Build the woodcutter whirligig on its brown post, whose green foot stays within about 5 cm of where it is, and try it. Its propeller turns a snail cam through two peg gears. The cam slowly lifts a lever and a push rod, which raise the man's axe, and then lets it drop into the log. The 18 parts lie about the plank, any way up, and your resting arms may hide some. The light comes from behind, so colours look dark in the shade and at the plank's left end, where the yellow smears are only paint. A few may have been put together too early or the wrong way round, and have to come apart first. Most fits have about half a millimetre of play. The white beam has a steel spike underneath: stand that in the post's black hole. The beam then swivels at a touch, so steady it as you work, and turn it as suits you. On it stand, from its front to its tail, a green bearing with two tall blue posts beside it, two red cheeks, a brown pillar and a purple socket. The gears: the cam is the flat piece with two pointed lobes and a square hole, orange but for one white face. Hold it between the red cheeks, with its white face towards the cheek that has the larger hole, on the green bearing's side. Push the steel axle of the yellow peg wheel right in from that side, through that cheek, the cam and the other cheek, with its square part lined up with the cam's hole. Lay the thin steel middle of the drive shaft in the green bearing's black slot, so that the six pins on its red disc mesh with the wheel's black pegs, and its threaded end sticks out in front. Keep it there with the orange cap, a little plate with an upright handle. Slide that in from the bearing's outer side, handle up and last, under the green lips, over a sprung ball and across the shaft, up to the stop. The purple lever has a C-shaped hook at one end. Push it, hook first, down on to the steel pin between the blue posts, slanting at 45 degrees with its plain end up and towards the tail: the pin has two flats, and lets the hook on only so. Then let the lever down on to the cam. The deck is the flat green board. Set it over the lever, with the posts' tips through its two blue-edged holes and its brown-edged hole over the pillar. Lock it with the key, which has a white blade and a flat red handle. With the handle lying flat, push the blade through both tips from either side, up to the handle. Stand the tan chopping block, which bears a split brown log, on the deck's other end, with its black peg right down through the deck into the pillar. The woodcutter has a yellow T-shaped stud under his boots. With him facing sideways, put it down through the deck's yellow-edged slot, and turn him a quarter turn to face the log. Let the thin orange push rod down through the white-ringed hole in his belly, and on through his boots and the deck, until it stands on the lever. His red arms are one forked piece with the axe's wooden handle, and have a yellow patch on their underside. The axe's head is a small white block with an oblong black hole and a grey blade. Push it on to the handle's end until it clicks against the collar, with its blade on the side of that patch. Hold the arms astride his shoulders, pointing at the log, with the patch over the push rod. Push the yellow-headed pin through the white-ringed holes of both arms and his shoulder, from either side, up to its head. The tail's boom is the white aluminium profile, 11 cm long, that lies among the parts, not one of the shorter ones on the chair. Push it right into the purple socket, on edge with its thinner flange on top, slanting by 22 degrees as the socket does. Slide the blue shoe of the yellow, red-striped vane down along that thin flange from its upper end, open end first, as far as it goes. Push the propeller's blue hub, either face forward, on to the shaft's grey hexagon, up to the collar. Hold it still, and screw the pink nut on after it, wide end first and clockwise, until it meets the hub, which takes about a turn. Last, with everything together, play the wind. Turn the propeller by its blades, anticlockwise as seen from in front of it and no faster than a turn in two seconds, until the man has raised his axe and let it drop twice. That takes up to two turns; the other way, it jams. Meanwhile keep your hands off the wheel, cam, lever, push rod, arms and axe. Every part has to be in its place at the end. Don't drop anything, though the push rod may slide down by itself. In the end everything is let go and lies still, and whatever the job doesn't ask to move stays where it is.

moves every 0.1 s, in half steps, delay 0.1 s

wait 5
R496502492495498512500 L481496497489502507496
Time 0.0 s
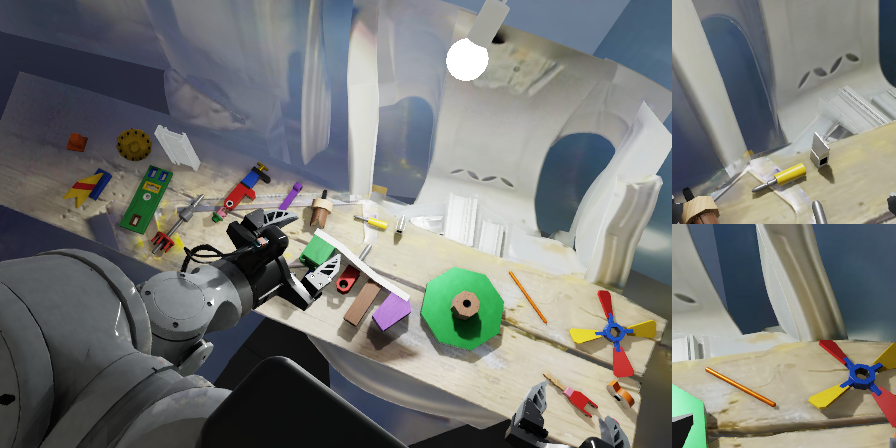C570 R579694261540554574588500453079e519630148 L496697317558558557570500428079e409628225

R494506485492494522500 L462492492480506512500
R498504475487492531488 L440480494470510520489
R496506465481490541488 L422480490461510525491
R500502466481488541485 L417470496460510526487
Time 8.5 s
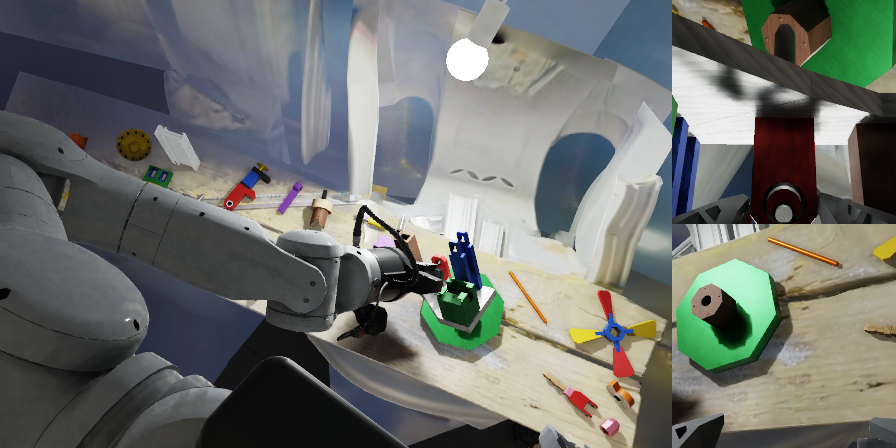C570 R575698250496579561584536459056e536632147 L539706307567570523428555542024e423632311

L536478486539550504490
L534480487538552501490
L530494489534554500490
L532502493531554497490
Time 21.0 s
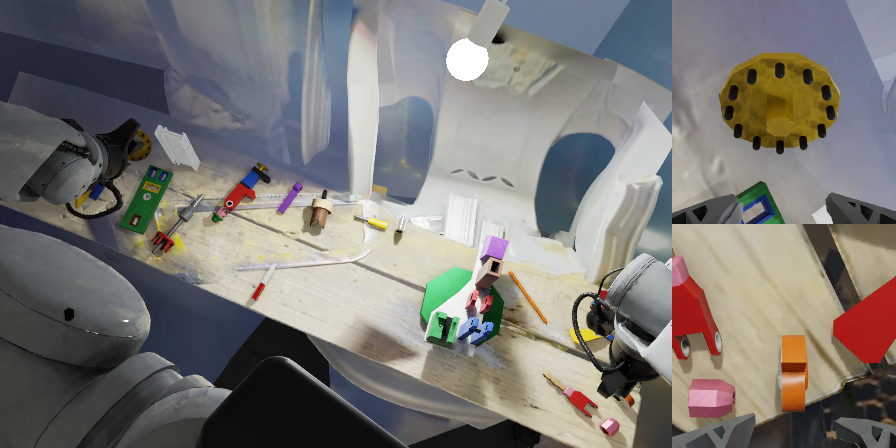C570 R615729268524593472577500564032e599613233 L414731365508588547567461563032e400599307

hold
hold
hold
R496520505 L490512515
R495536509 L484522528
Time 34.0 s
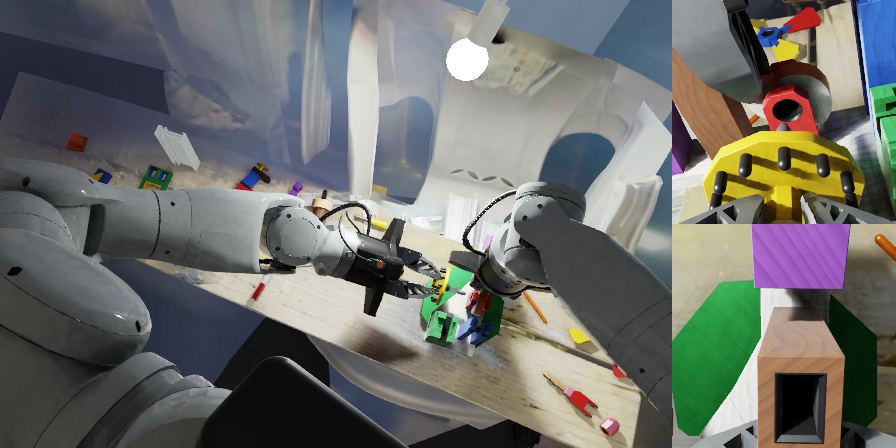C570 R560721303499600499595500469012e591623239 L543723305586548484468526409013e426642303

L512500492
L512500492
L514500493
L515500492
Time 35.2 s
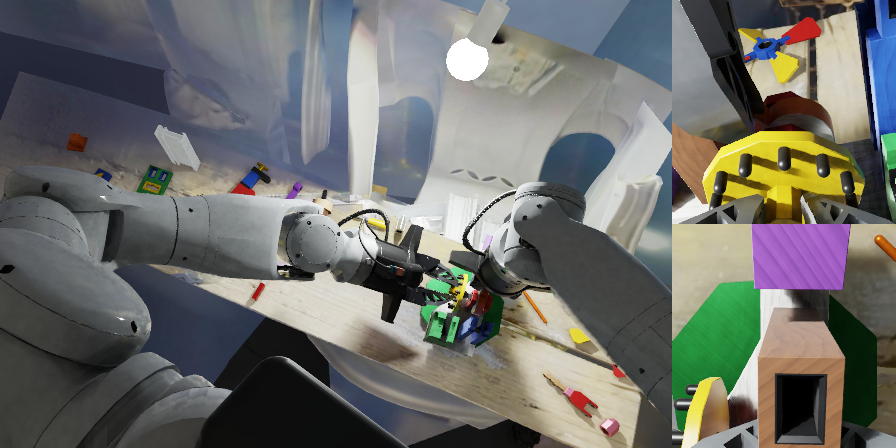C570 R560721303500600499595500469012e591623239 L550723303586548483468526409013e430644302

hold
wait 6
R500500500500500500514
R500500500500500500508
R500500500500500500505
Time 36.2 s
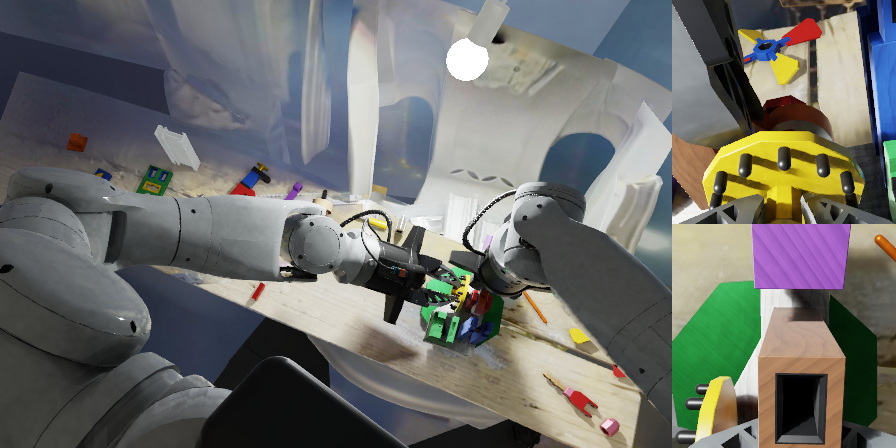C570 R560721303499600499595500469017e591623239 L550723302586548484468526409013e431645302

hold
hold
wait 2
R500486500
R500470500
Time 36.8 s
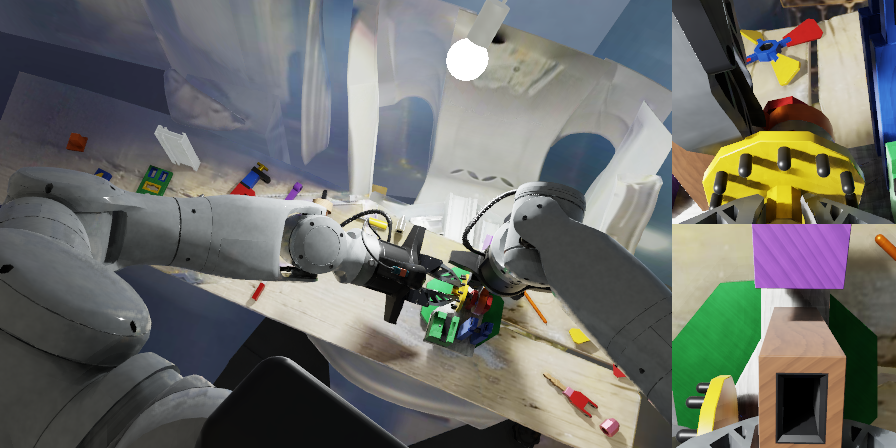C570 R560721302499600499595500469019e591622239 L550723303586548484468526409013e431645302

R504444498503506503504
R505426497503514505500
R509434484504534514510
R508446475505548522508
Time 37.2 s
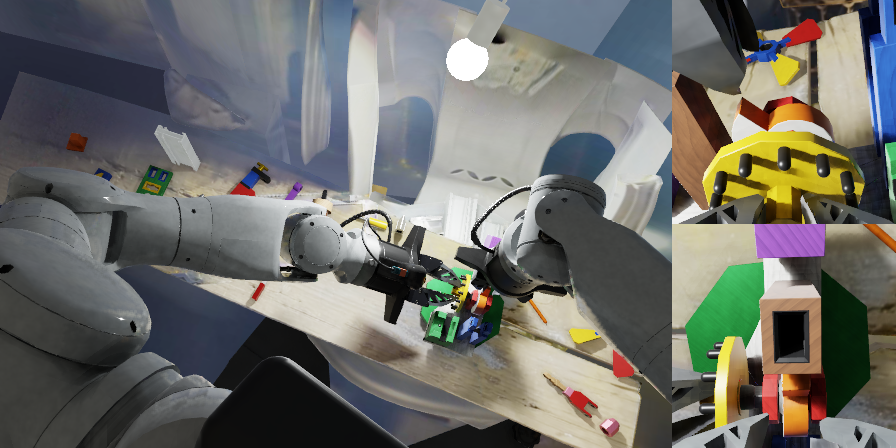C570 R559711300495600499592504461024e595619235 L550723302586548484468526409013e431645302

R518464463501554527509
R518474460500556528506
R523486460497556529507
R526492459494554529505e511512415
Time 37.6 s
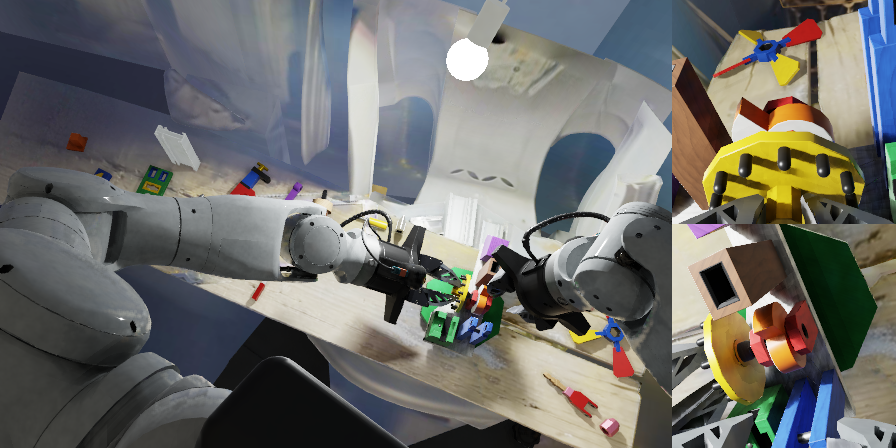C570 R561704293476597505568521429035e602617220 L551723302586548484468526409013e431645302

R532498459491552529500e504516420
R529504459490552531500
R527512468487554531500
R520516473484552531500
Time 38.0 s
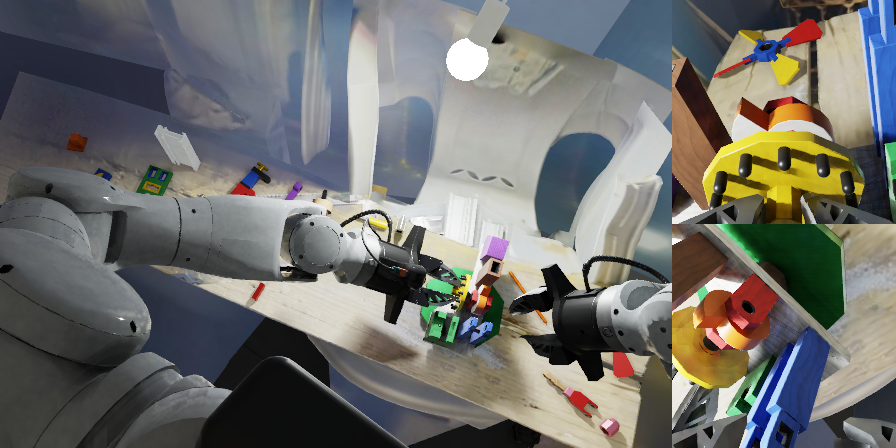C570 R566703285458590512531527409038e602619205 L551723302586548484468526409013e431645302

R507524482481550531500e458576454
R495528491479548535500
R470536501477552540500e414620475
R464542506477550540500
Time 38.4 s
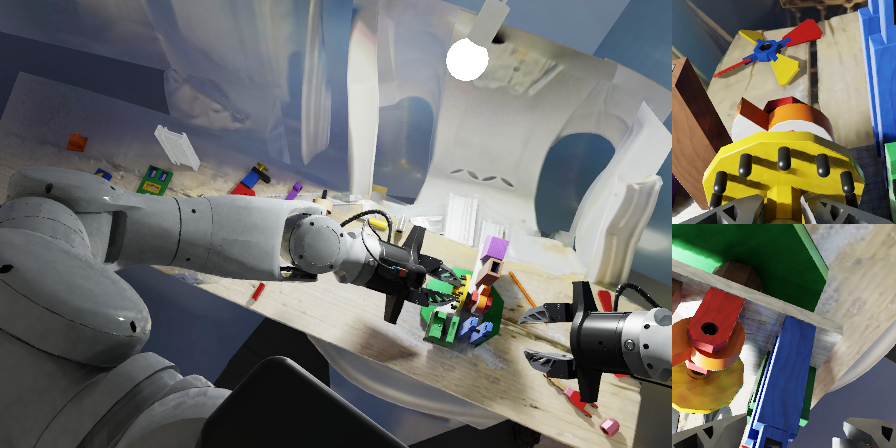C570 R566707283443581517494516401038e595631198 L551723302586548484468526409013e431645302

R467532509484538531500
R479522506486526522500
R492510504493514512500
R497502503499504504500
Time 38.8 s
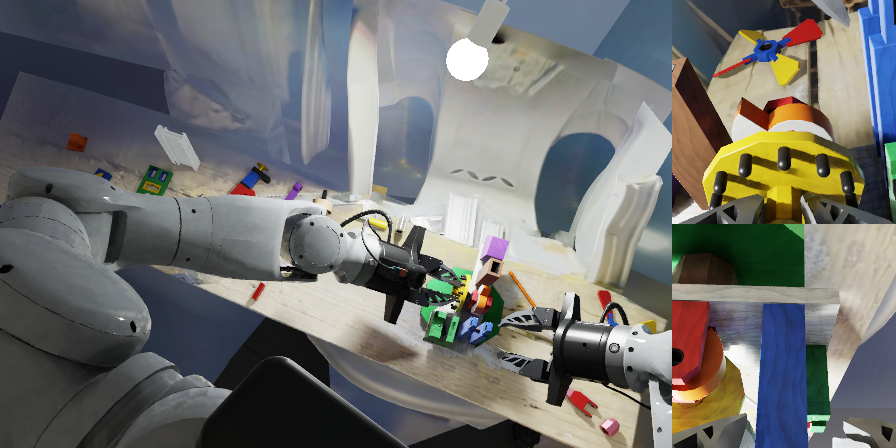C570 R561713284433571522469501405038e584643197 L551723302586548484468526409013e431645302

hold
hold
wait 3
R499520504
R496536507500502500500
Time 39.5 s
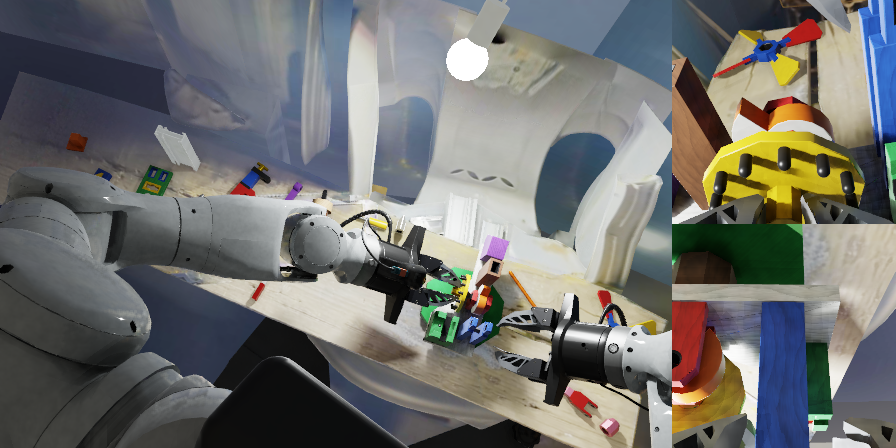C570 R561714284433570523468500405038e583645198 L551723302586548484468526409013e431645302

R495534506e470524514
R492528504e465526510
R488522508
R489522504
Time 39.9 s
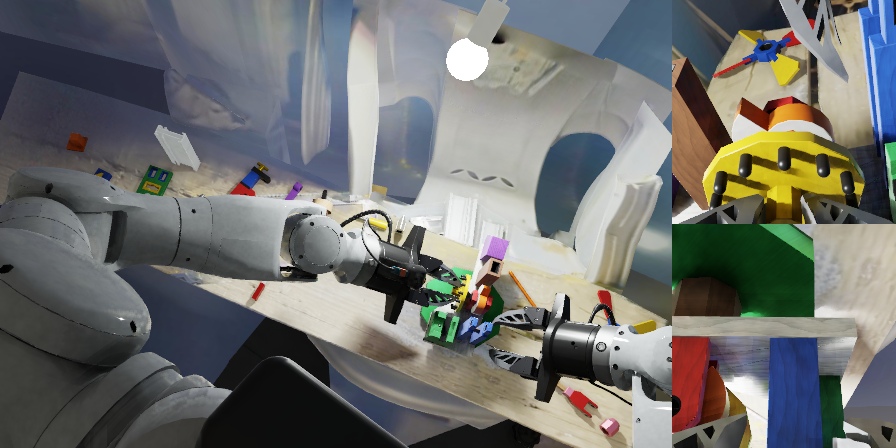C570 R559720286433570523468501405038e579648201 L551723302586548484468526409013e431645302

R493518502
R493514502e479514503
R492510504e478514505
R488508505
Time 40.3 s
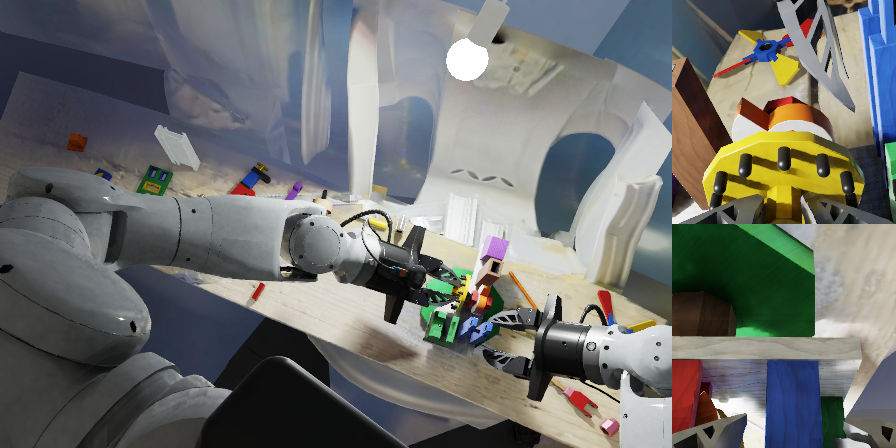C570 R558723286433571523468500405038e576650203 L551723302586548484468526409013e431645302

R492510501
R492510501
R494506500
R496504499
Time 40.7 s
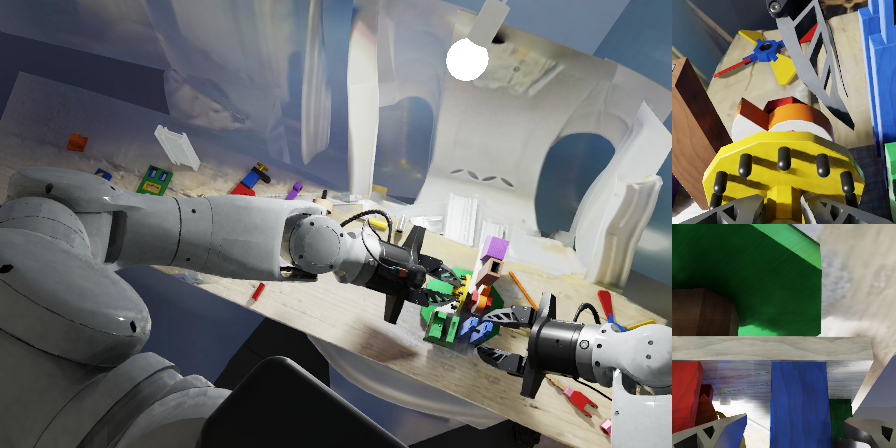C570 R557724287433570524467501406038e574651203 L551723302586548484468526409013e431645302

R497504497500500500462
R497502497501500498462
R497502497500500500476
R500502500500500500480
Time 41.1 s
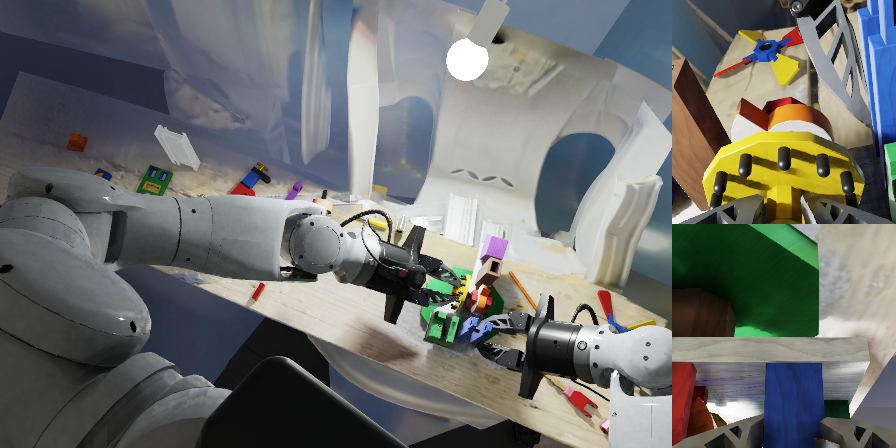C570 R556724287433570524467501406022e574651203 L551723302586548484468526409013e431645302

R500502500500500500480
R500502500498500499480
hold
hold
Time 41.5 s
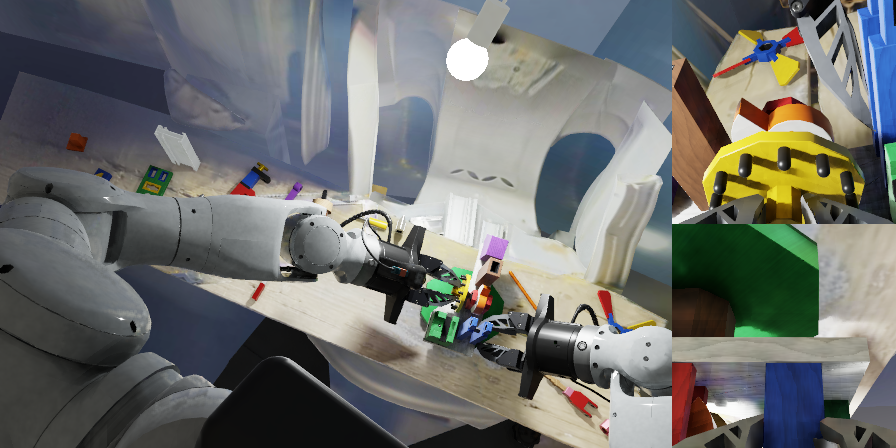C570 R556724287433570524467501406022e574651203 L551723302586548484468526409013e431645302

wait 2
L501500498
L503498497
L508498496
L512498495
L511500496
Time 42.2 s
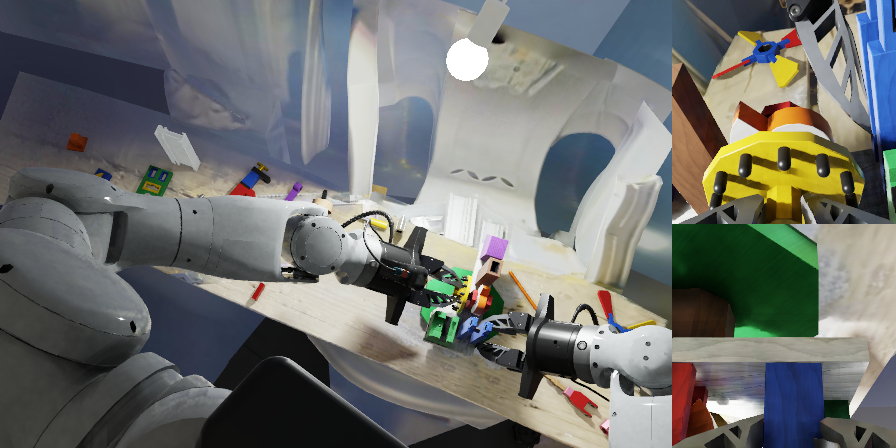C570 R556724287433570524467501406022e574651203 L551723302586548484468526409013e431645302

L511500496
L514500496
L511500496
L505500497
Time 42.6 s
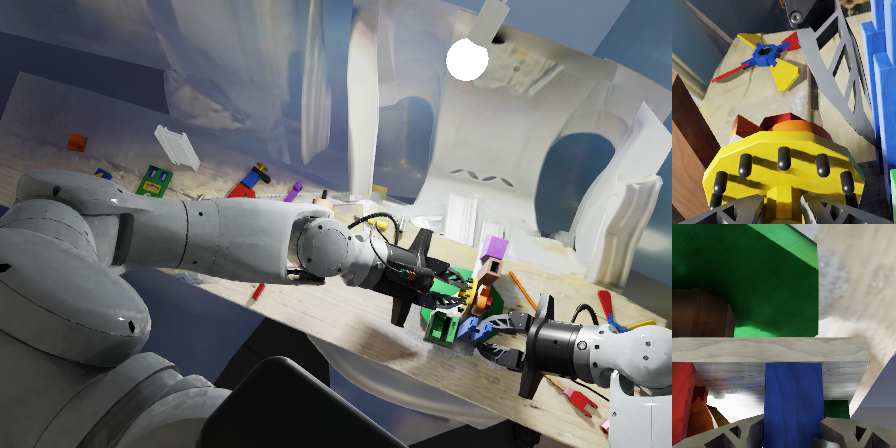C570 R556724287433570524467501406022e574651203 L553723301586548484468526409013e432646302

L504498498
L504498498
L504498498
L504498498
L504498498
L504498498
L504498498
L504498498500502500514
L504498498500502500512
L504498498500500500509
hold
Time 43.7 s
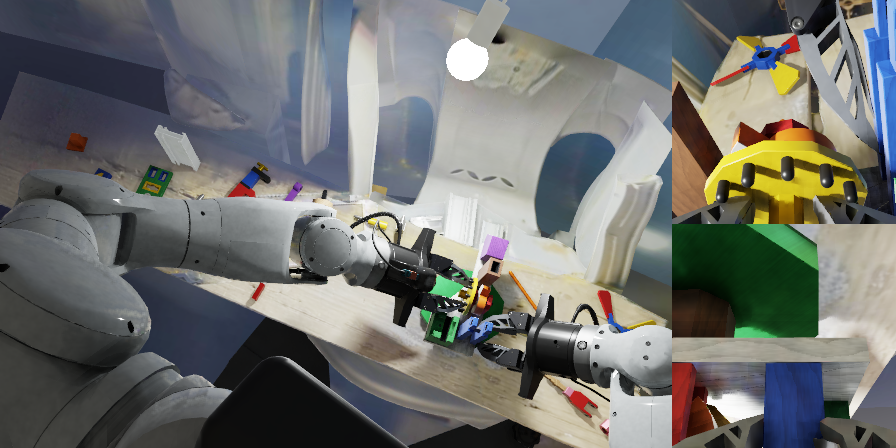C570 R556724287433570524467501406022e574651203 L554723301586548483468526409022e433646302

hold
hold
L486494501
L473486504
L451480511502502501500
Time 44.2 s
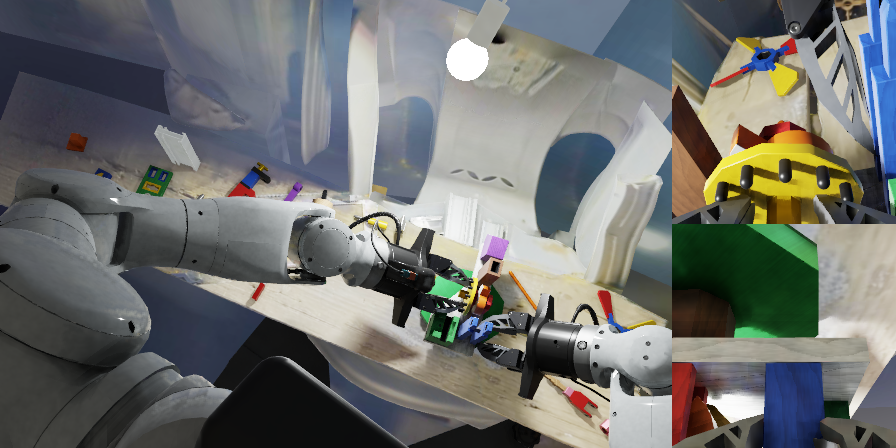C570 R556724287433570524467501406022e574651203 L552722301586548483468526409023e431644303

L439474517502504501500
L416490529510522513500
L402506536518538523500
L398510553525544526500
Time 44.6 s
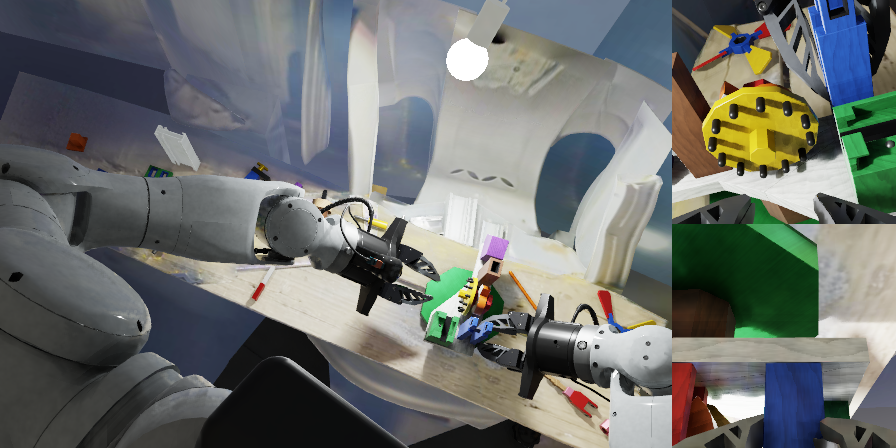C570 R556724287433570524467501406022e574651203 L538720304580554476456527415023e423637306

L398514550525546526500
L397516552525548529505
L395518553525546529505
L398516556525546526505e497478513
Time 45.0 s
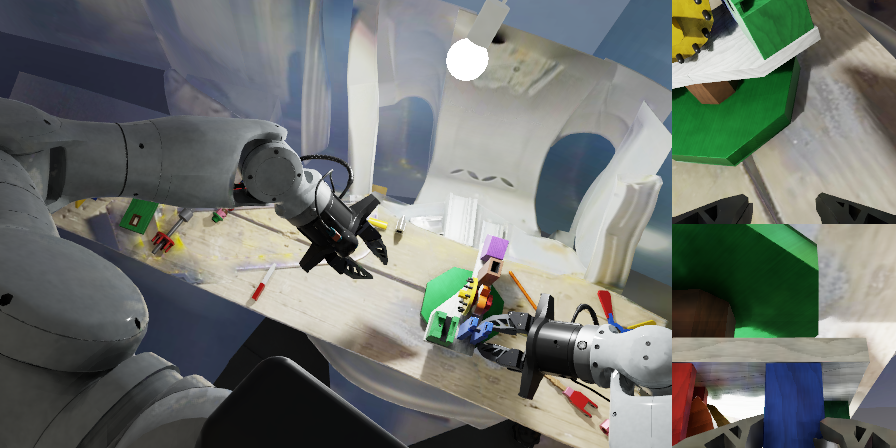C570 R556724287433570524467501406022e574651203 L517723312556574462424528441025e420628313

L395518553525546529500e498484509
L397516554525544529500
L398514553524546528500
L397516552524546528500
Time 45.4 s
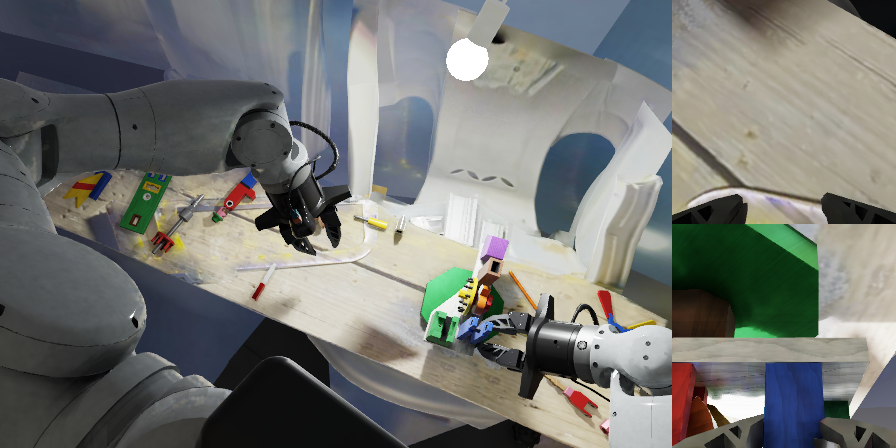C570 R556724287433570524467501406022e574651203 L495726322526589462405518476028e420624315

L395518550524546528500
L394516549524546531505
L393516546524546531505
L397514544524546528505
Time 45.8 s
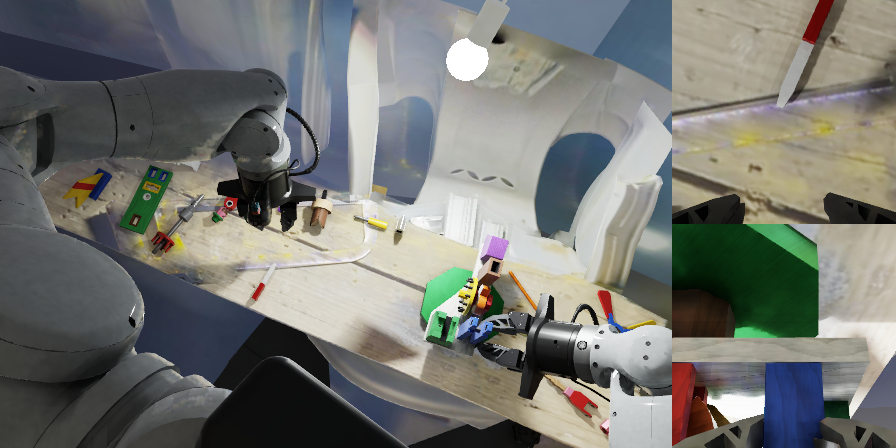C570 R556724287433570524467501406022e574651203 L474730332495597476401498512031e420621317

L396514543521546528500
L394514542521548528500
L393516543522548529500e480500486
L414514527516536524500e483502486
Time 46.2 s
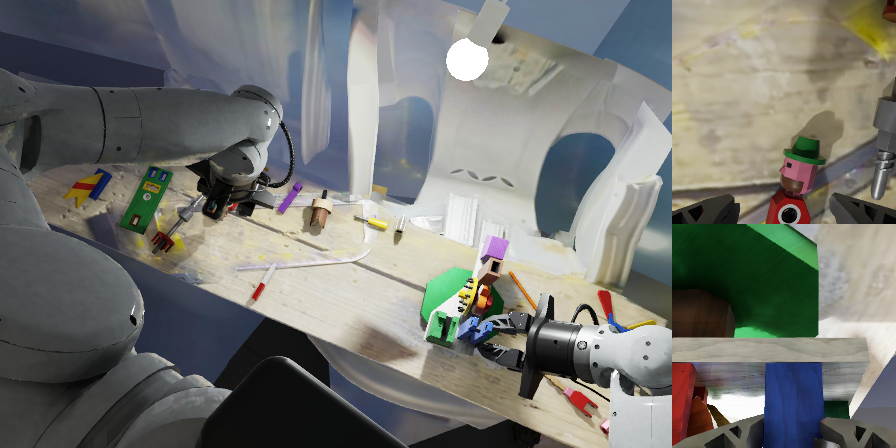C570 R556724287433570524467501406022e574651203 L453733343471596499414474543035e417619316

L442510514510522516500
L471504507505510507500
L487502500
L494500500
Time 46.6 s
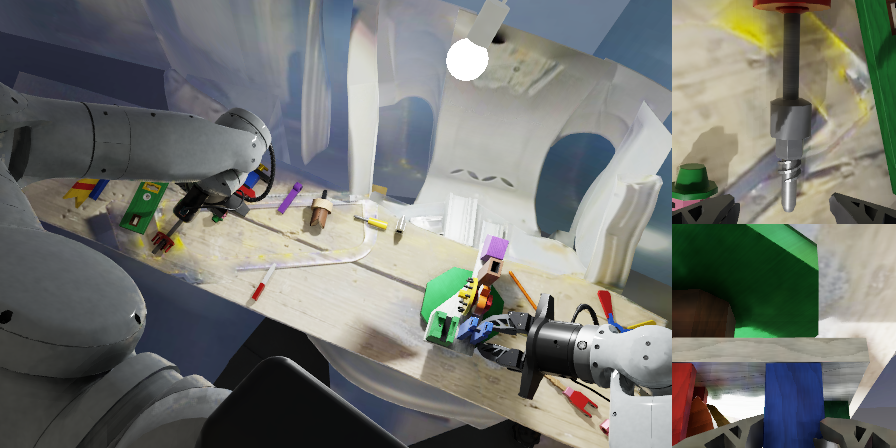C570 R556724287433570524467501406022e574651203 L443735346463592510423463553035e415619315

L496498502
L496498502
L496500502
L496500502
L496500502
L496500502
L496498502
L496500502
L496500502
L496500502
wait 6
L485514490
L474524484
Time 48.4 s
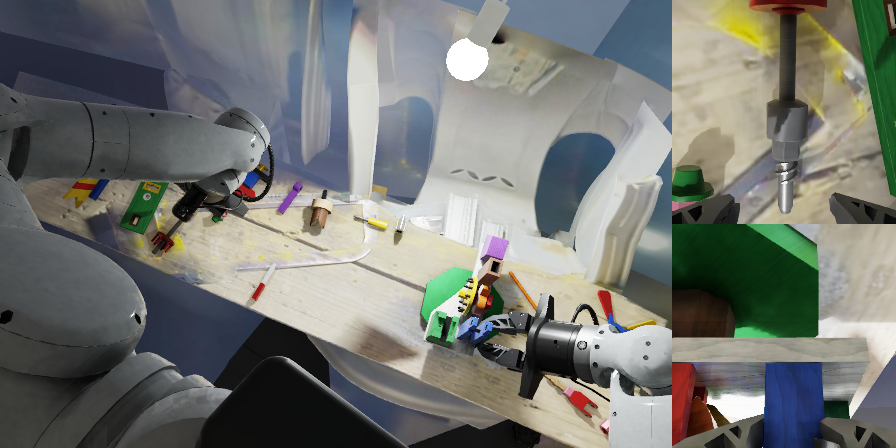C570 R556724287433570524467501406022e574651203 L443735346463592511423463553035e415619315

L473522483
L481520489499502502500
L484520494
L487520494
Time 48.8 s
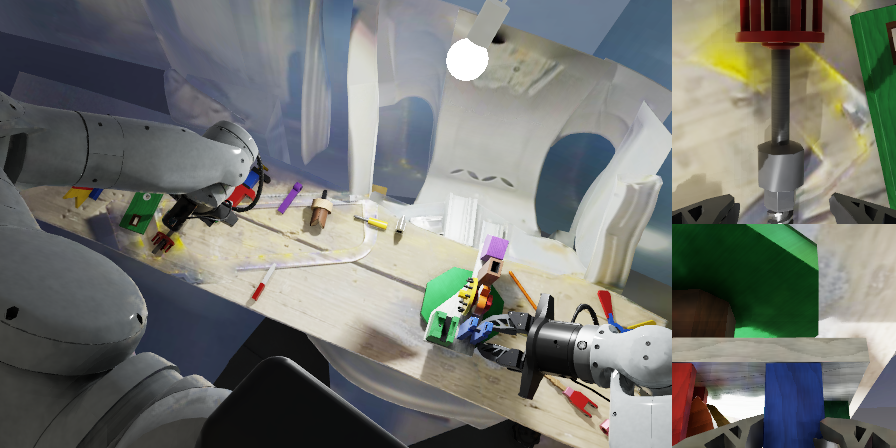C570 R556724287433570524467501406022e574651203 L438739343462592511424463553035e414620314

L492516494
L495514496
L498514499
L497514500
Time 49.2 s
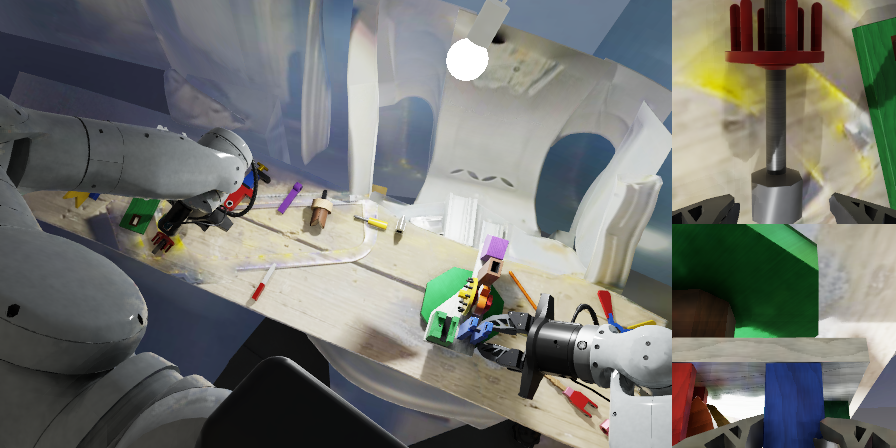C570 R556724287433570524467501406022e574651203 L435742343462592510424463554035e414621313

L497514500
L498512499
L503506500
L503502500
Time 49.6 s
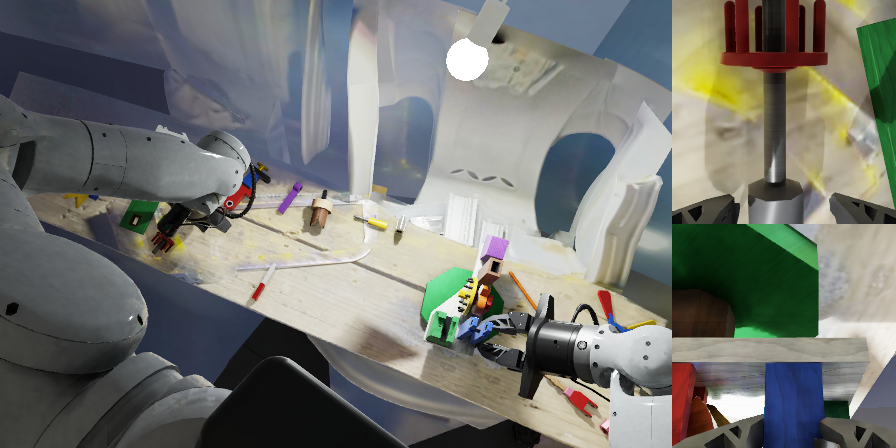C570 R556724287433570524467501406022e574651203 L434744343462592510424463554035e415622313

L503502500500500500465
L504502498500500500465
L504502498500500500478
L504500498500500500480
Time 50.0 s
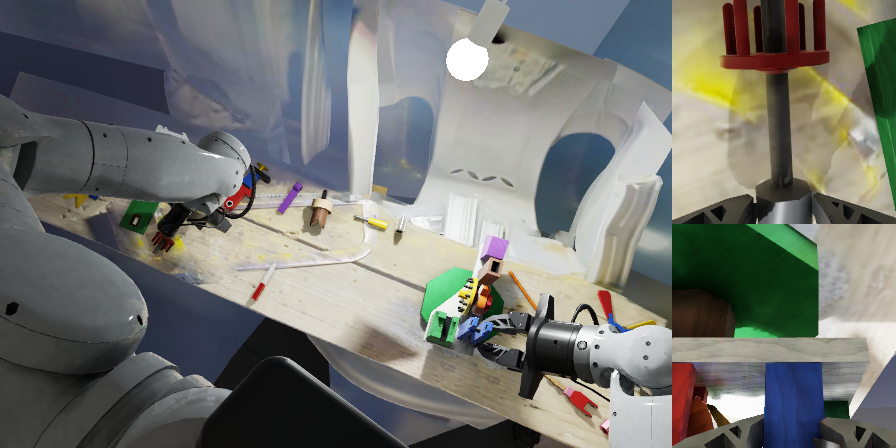C570 R556724287433570524467501406022e574651203 L434745343462592510424462554020e415622313

L504500498498500499480
L506502500498500499480
L506502500
L504500501
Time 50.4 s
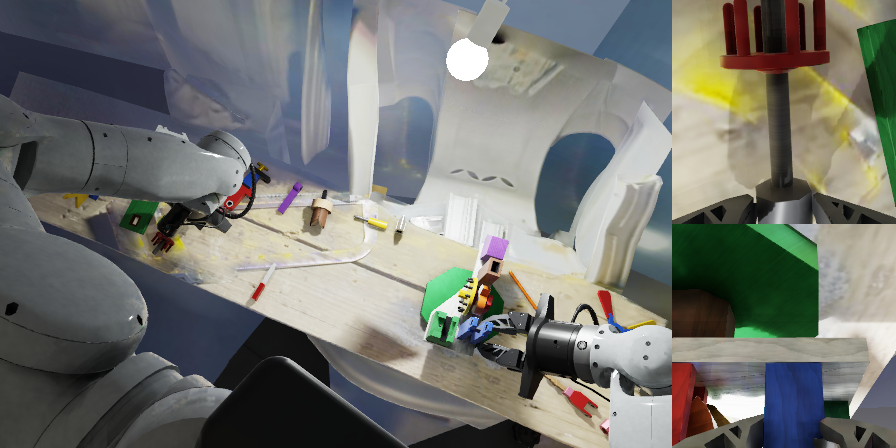C570 R556724287433570524467501406022e574651203 L434745343462592510425463554020e415622313

L504500501
L503502500
L504502498
L506500500
L504500501
L504502501
L503486500
L504468498
L521446491502486494490
L541436485505474488490
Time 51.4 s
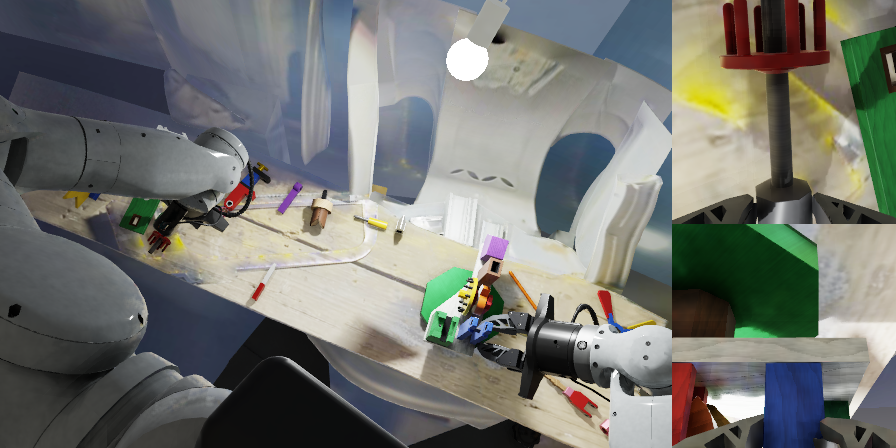C570 R556724287433570524467501406022e574651203 L434740342461592509423463552020e414620313

L562450476507458482490
L575468466508444478490
L580478460508440478490
L576478459507442480490
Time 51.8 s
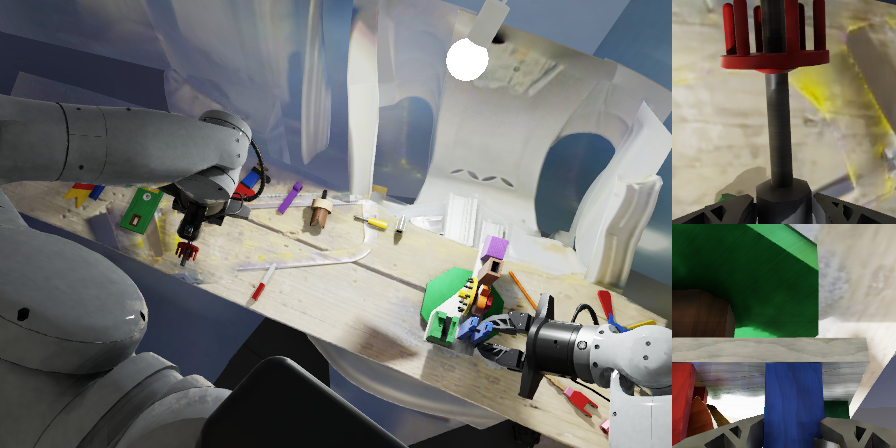C570 R556724287433570524467501406022e574651203 L446732336471596502406471521020e410615313

L576478459505442478490
L575478461505440478490
L576478459504440480490
L576478456503440481490
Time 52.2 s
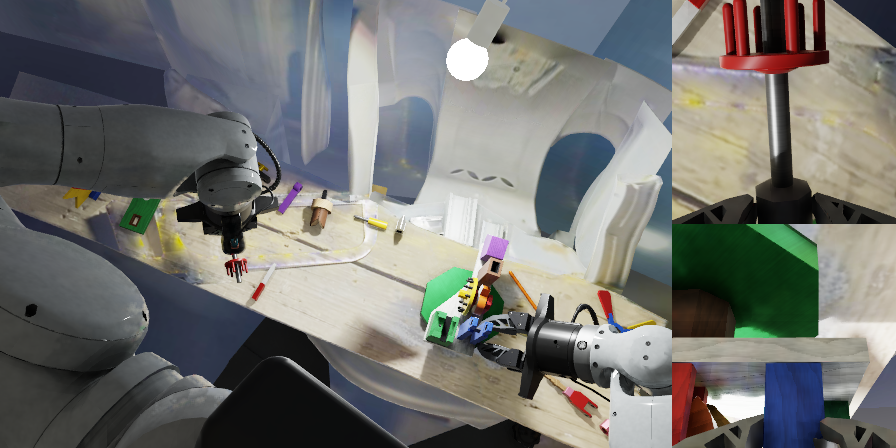C570 R556724287433570524467501406022e574651203 L460728328486599497404486476020e409615312

L577478455499440483490
L578478453494440482490
L581478456491440482490e500528484
L578478456490440484490e501532480
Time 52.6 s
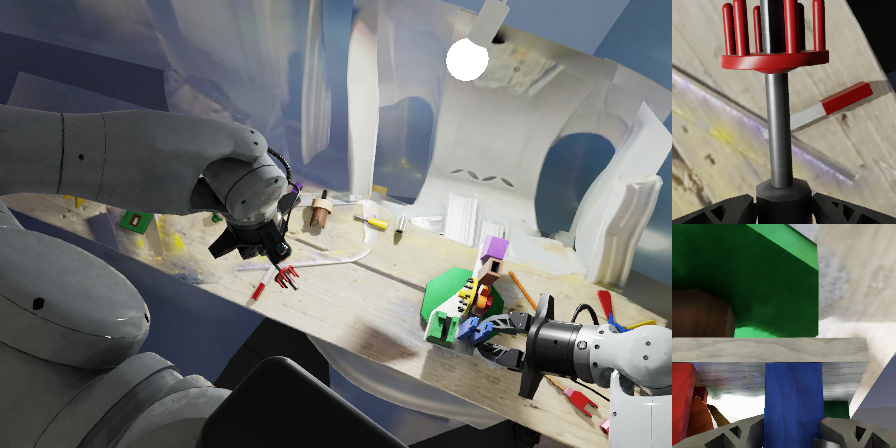C570 R556724287433570524467501406022e574651203 L475724320500600492424495436020e409617310

L580478455487438484490
L577476455486440486490
L577476455483440486490
L577476455483440486490
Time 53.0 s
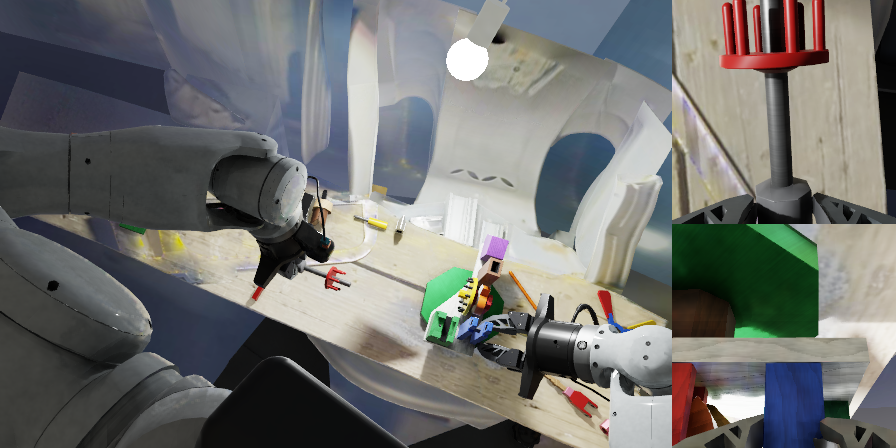C570 R556724287433570524467501406022e574651203 L490720311515598487459494409020e409624306

L576476456480440486490
L575476454478440486490
L576476456475442489490
L574476458474444491490
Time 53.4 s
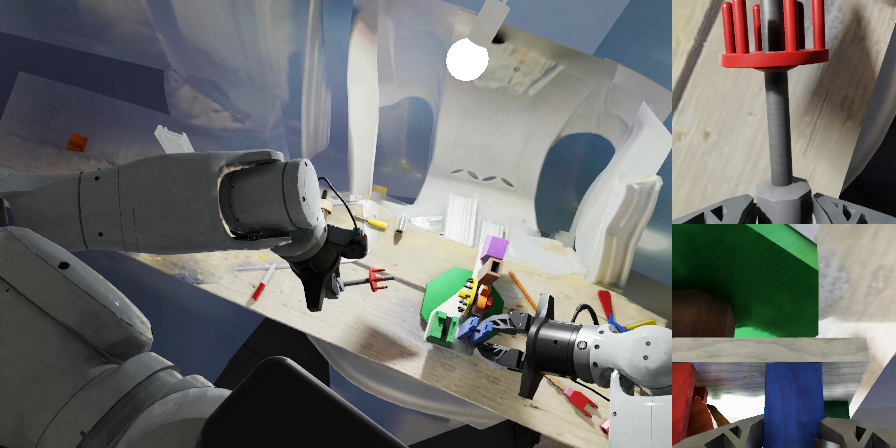C570 R556724287433570524467501406022e574651203 L505716302530594483501481402020e411633298

L578474456470442493490
L582474449465440492490e529558453
L580474452464442490490
L577474455464446490490
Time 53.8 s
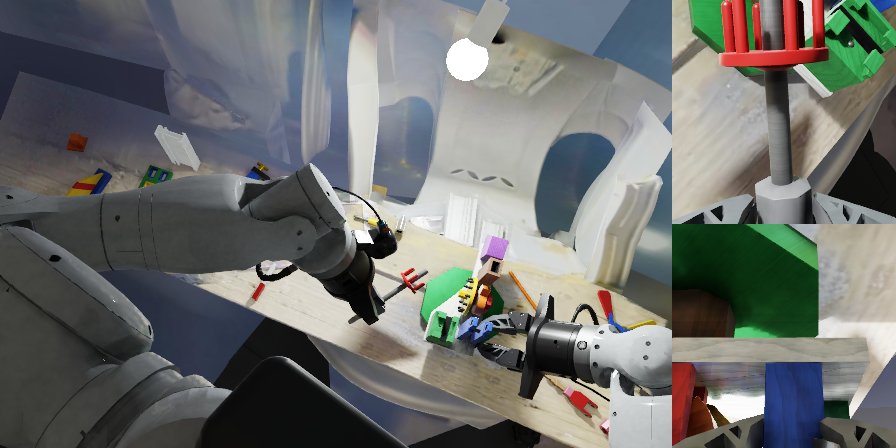C570 R556724287433570524467501406022e574651203 L520712294543588478538461416020e415641293

L574474458462446492490
L575476461462446492490e528530463
L572486461462448492490e524522471
L569494458464450493490
